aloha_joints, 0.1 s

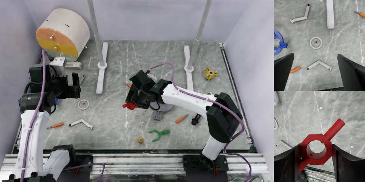R joints 50 100 72 -32 7 65, 265 25 103, 42 31 -85, -20 -89 -42, 57. L joints 6 53 58 -45 11 4, 264 301 226, 75 -13 -64, -10 -99 8, 90. Camera -175 42 954, 51 -4 -86, -1 -100 4
[0.099, 0.923, 1.005, -0.789, 0.199, 0.077, 1.00, 0.866, 1.745, 1.261, -0.551, 0.128, 1.134, 0.63]

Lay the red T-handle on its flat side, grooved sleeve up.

[-0.024, 0.942, 0.899, -0.510, 0.205, -0.023, 1.00, 0.779, 1.669, 1.207, -0.448, -0.116, 1.110, 0.18]
